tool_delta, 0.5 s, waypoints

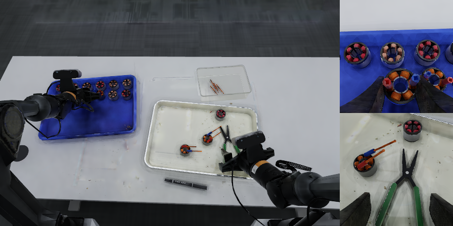R 180 663 237, -23 70 68, 95 2 30, 67. L -337 662 459, -4 73 68, 100 1 4, 34. Camera 718, -3 87 49, 100 3 0

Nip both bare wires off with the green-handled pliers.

R503498480505500492501 L502500505500502500466
